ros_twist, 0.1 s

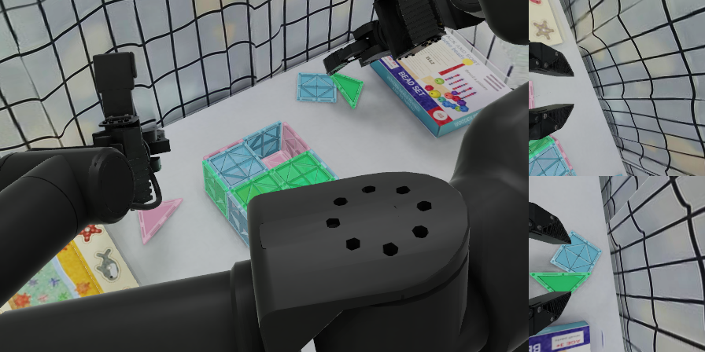R 571 -260 80, 58 2 -82, -11 -99 -10, 65. L 542 169 160, 69 -32 -64, -42 -91 0, 40. Camera -108 381 872, 53 -36 -77, -56 -83 0

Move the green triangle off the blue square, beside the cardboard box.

right_twist: {linear: {x: 0.019, y: -0.041, z: -0.016}, angular: {x: 0.00, y: 0.00, z: 0.00}}
right_gripper: {position: 0.066}
left_twist: {linear: {x: 0.000, y: 0.000, z: 0.000}, angular: {x: 0.00, y: 0.00, z: 0.00}}
left_gripper: {position: 0.040}
